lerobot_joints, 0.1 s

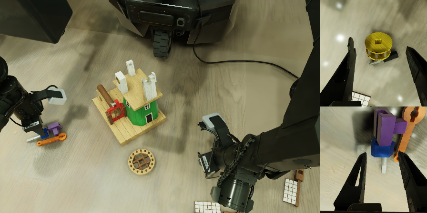R joints 11 100 -53 -31 -11 -127, 271 -270 44, 0 0 -100, 75 66 0, 41. L joints -10 103 -71 4 -5 143, 249 240 57, -33 -21 -92, -55 84 0, 62. Camera 516 163 642, -56 -14 -82, -25 97 0
{"right_j1.pos": 10.9, "right_j2.pos": 100.2, "right_j3.pos": -52.6, "right_j4.pos": -30.8, "right_j5.pos": -11.2, "right_j6.pos": -127.1, "right_grip.pos": 40, "left_j1.pos": -10.2, "left_j2.pos": 103.3, "left_j3.pos": -71.5, "left_j4.pos": 3.9, "left_j5.pos": -4.7, "left_j6.pos": 142.7, "left_grip.pos": 61}

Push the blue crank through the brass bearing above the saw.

{"right_j1.pos": 10.6, "right_j2.pos": 101.2, "right_j3.pos": -53.6, "right_j4.pos": -31.2, "right_j5.pos": -11.0, "right_j6.pos": -126.9, "right_grip.pos": 40, "left_j1.pos": -10.5, "left_j2.pos": 104.1, "left_j3.pos": -71.8, "left_j4.pos": 3.2, "left_j5.pos": -4.1, "left_j6.pos": 141.9, "left_grip.pos": 61}
